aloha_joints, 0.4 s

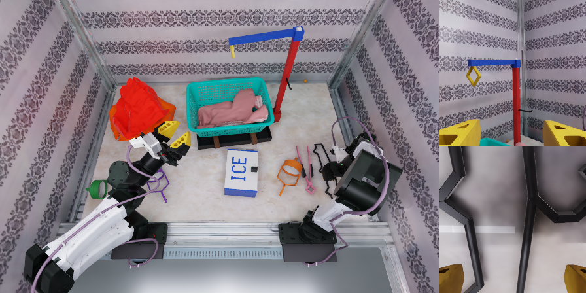R joints -35 92 50 -45 0 -37, 212 -455 35, 4 -3 -100, 3 -100 3, 66. L joints -36 38 23 40 12 -5, 209 112 386, 60 -69 41, -75 -66 -2, 41. Camera -164 -4 945, 50 2 -87, 0 -100 -2
[-0.633, 0.662, 0.403, 0.700, 0.217, -0.082, 0.44, -0.615, 1.598, 0.869, -0.794, -0.007, -0.651, 0.71]

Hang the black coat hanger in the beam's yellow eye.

[-0.633, 0.662, 0.403, 0.700, 0.217, -0.082, 0.44, -0.609, 1.608, 0.856, -0.794, -0.010, -0.642, 0.71]
